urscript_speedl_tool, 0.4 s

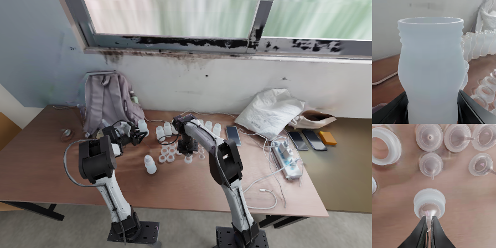R 9 720 434, 3 100 -6, 100 -4 -8, 7. L -257 685 574, 71 15 69, 70 -8 -71, 50. Camera 799, 0 74 68, 100 0 0

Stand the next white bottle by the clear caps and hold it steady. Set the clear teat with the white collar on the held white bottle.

speedl(in_tool([-0.046, 0.151, -0.104, 0.02, 0.08, -0.32]), a=5) # right
rq_move(250) # right
speedl(in_tool([0.104, 0.143, 0.032, -0.16, -0.10, 0.06]), a=5) # left
rq_move(233) # left
